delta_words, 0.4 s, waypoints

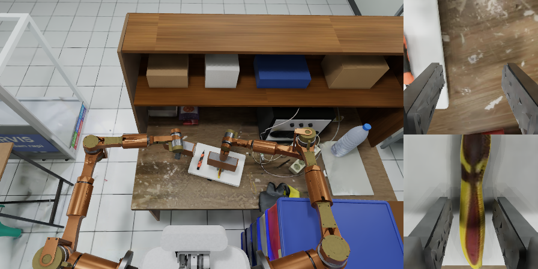R 130 1289 489, 0 100 0, 96 0 -28, 22. L -87 1189 538, 3 100 9, -96 0 28, 34. Camera 1338, 2 88 48, 100 -2 0

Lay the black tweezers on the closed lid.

R up 45 near 1 open 14 L down 3 near 2 tipaway 0 close 1
